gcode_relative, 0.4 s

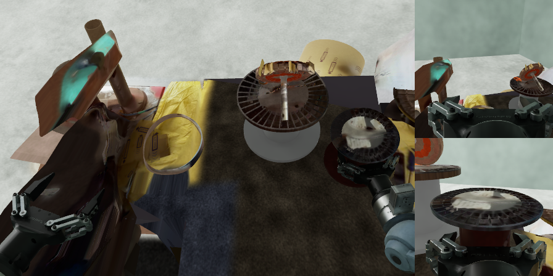R 684 -218 69, 94 20 -26, 20 -98 0, 98. L 421 326 373, 92 -26 -29, -27 -96 0, 104. Camera 159 -2 925, 53 17 -83, 9 -99 -14

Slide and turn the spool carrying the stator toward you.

T1 G91 G1 X-24.6 Y-5.7 Z6.0 A-0.2 B0.1 C0.0 S103.4
